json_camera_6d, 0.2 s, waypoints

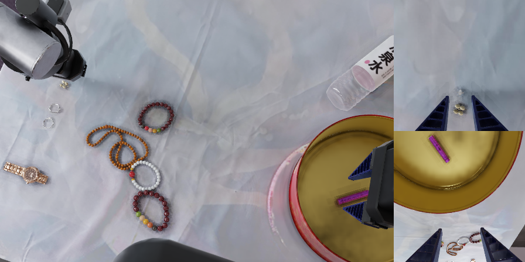R 237 95 913, -26 23 94, -23 93 -29, 48. L -253 -117 1155, 7 2 100, 97 22 -7, 29. Camera 1092, 0 -30 -95
{"right": {"position": [0.237, 0.095, 0.913], "rotation": [0.938, 0.295, 0.182, -0.235, 0.927, -0.294], "gripper": 0.048}, "left": {"position": [-0.253, -0.117, 1.155], "rotation": [0.221, -0.975, 0.009, 0.973, 0.219, -0.071], "gripper": 0.029}}

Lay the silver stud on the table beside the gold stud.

{"right": {"position": [0.237, 0.095, 0.913], "rotation": [0.938, 0.295, 0.182, -0.234, 0.927, -0.293], "gripper": 0.048}, "left": {"position": [-0.257, -0.121, 1.111], "rotation": [0.222, -0.975, 0.018, 0.973, 0.220, -0.070], "gripper": 0.037}}
